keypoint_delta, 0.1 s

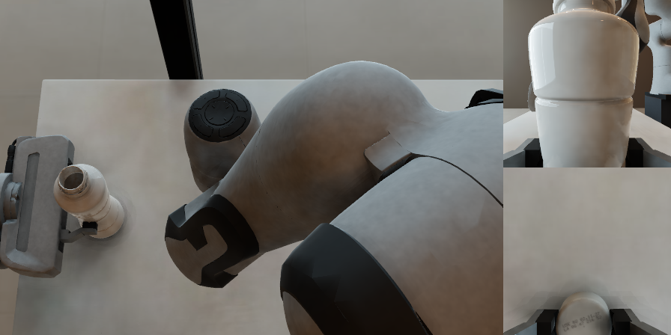R -34 900 294, 0 100 0, 0 0 100, 37. L -225 848 264, 100 0 0, 0 0 -100, 54. Camera 915, 0 94 35, 100 0 0

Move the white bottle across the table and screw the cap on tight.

R502494500499499537499499463 L500500500501500541500500459
